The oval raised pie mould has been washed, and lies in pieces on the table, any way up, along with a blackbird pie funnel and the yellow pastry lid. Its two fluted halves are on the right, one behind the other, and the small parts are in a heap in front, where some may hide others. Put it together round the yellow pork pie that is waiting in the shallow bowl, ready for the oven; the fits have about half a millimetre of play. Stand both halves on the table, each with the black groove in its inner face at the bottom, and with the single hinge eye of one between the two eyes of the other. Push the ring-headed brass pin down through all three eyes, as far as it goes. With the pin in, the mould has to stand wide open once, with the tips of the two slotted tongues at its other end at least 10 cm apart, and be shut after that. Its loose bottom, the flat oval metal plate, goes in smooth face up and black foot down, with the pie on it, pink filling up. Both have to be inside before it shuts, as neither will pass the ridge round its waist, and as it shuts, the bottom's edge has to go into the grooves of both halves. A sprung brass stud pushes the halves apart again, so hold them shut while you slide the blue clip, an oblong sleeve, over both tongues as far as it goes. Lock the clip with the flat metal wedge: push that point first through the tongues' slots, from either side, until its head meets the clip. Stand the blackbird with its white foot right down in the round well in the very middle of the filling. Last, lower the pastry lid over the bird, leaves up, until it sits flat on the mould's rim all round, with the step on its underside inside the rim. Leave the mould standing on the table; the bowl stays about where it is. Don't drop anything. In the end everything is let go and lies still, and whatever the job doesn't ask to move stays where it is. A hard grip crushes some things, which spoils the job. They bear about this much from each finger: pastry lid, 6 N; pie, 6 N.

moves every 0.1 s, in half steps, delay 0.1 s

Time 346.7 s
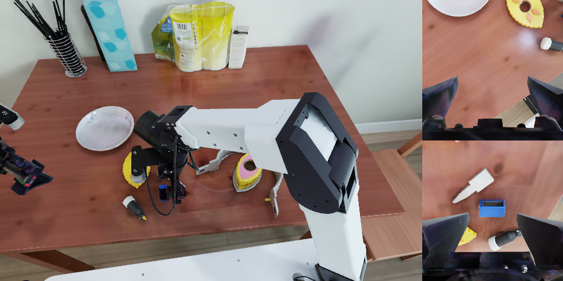C554 R472645320475597494521499402063 L409612314514595529414497550085

R496506498 L512490499505502494500
R496506498 L512490499505502494500
R496504498 L512490499505502494500
R498504500 L510492499
L506494499
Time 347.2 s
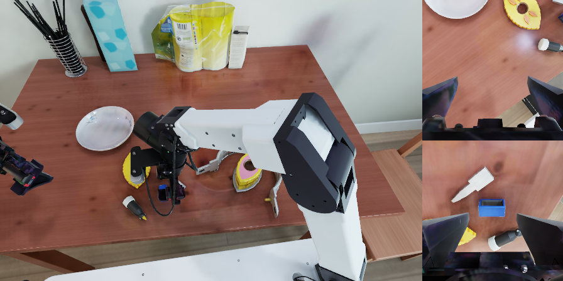C554 R472646319475596493522499402063 L410611313516594530414498551085

L504496500
hold
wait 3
R496514500
R492524501
R492526499500498500500
